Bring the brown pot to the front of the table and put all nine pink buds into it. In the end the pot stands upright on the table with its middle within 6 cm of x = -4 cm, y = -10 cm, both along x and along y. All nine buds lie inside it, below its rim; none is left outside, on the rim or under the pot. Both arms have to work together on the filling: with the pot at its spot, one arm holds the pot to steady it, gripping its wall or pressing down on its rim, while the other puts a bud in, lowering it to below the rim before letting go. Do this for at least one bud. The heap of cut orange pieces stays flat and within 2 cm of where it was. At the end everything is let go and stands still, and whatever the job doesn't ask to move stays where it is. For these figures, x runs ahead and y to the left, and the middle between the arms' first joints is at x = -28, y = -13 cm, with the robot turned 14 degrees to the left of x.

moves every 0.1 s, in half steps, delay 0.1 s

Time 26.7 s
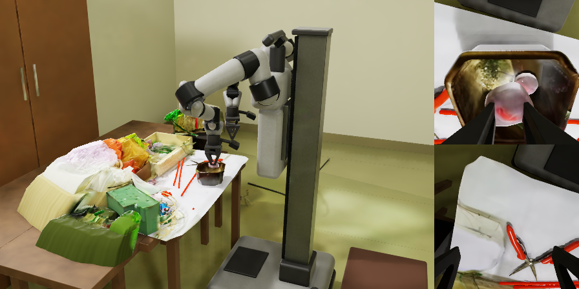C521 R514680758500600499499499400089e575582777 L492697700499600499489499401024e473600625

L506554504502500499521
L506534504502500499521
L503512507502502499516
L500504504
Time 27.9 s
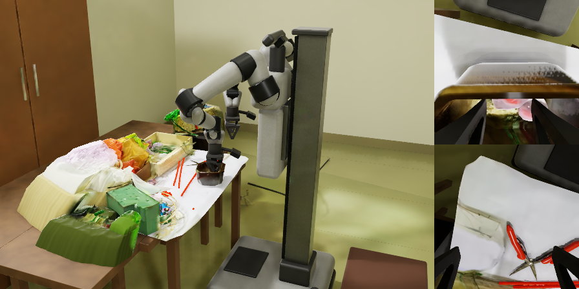C521 R514680758500600499499499400089e575581777 L494701700501600499488499401043e473602626

L468424489500492506522
L444442475499486509522
L408468453496480512513
L384482448497478514500
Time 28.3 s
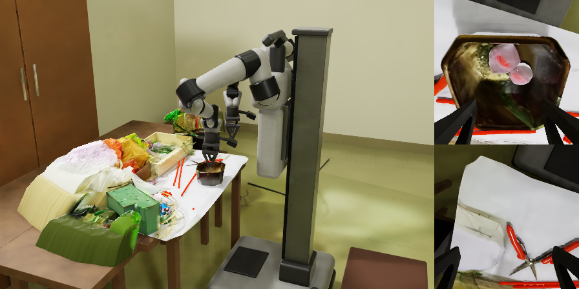C521 R514680758500600500499500400089e575581777 L485689697496600499495499400064e475594620

L374498439497476514500
L367508440498474516500
L373514442499478513500
L375518443501480513500
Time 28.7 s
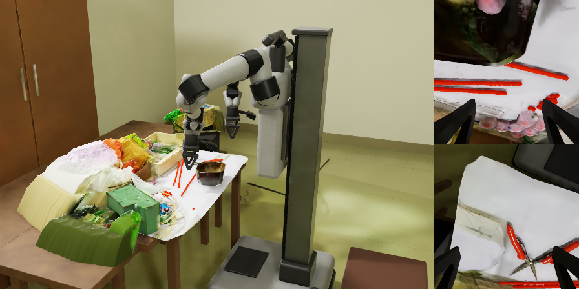C521 R514680758500600500499500400089e575581777 L459691686486599496511497401064e477590614

L383528446500478515500
L402542449500478515500
L431548468502486510500
L449548482502490506500
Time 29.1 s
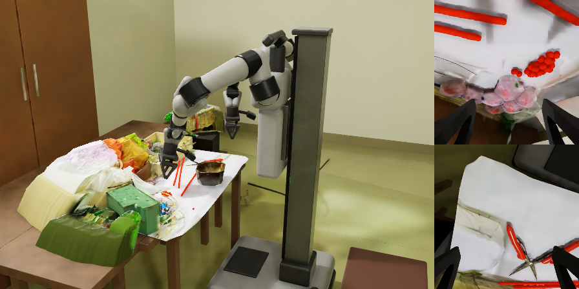C521 R514680758500600500499500400089e575581777 L440697676478597493523498403064e477592612

L475536497
L490526502
L496510506
L495502504
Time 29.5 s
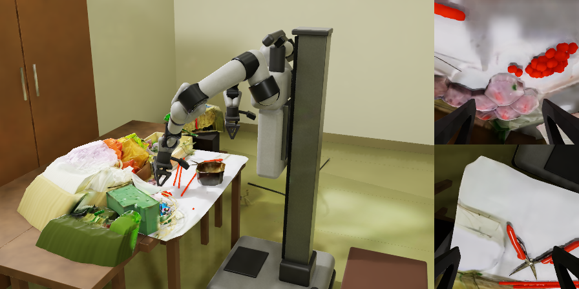C521 R514680758500600500499500400089e575581777 L435704674477597493527499404064e476597614

L496498506
L498498505
L497498503
L497498503
L497498503
hold
